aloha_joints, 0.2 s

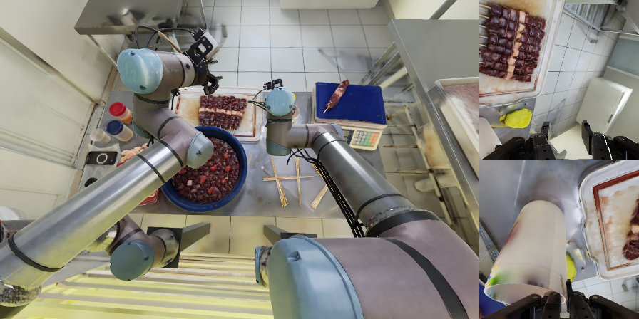R joints 93 -78 116 -159 -102 22, 615 -200 175, 53 -19 -83, 37 93 2, 8. L joints 54 -89 107 -158 -82 50, 622 56 368, 69 -34 -64, 73 26 64, 44. Camera 166 -49 812, 30 3 -95, 4 -100 -2
[0.936, -1.546, 1.873, -2.761, -1.428, 0.877, 0.51, 1.618, -1.365, 2.021, -2.777, -1.783, 0.377, 0.09]

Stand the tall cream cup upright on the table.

[0.936, -1.546, 1.873, -2.761, -1.428, 0.877, 0.50, 1.665, -1.335, 2.071, -2.932, -1.879, 0.420, 0.00]
